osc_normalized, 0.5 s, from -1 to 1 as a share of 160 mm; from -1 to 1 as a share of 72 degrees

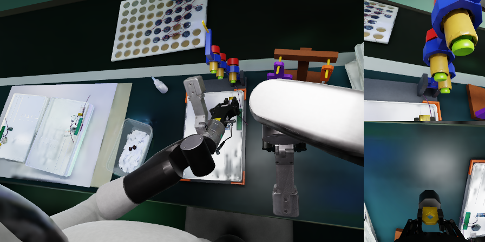R 286 -201 132, 0 0 -100, -3 100 0, 26. L 447 -50 41, 79 -14 -60, 3 -97 26, 20. Camera 145 -199 773, 29 36 -89, 11 -93 -34

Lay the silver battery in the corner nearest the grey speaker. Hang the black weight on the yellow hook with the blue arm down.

[-0.002, -0.001, 0.001, 0.000, 0.000, 0.000, 1.00, 0.004, -0.016, -0.002, 0.001, -0.004, -0.002, 1.00]
